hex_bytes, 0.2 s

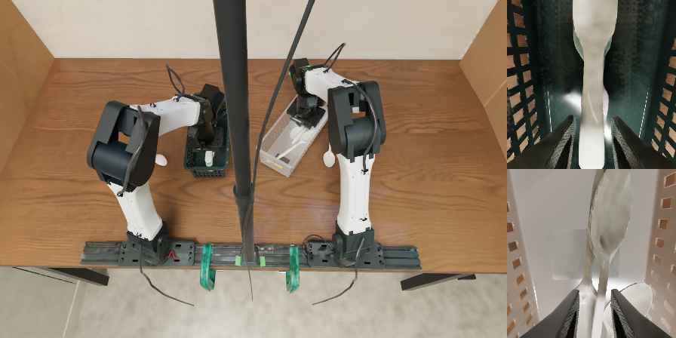R 162 805 599, 10 99 11, 82 -2 -57, 26. L -147 800 508, -1 99 16, 100 1 1, 31. Camera 838, -1 88 48, 100 1 0

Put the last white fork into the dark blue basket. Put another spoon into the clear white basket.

8008008007F67F27FDB4B800800800800800800A6A
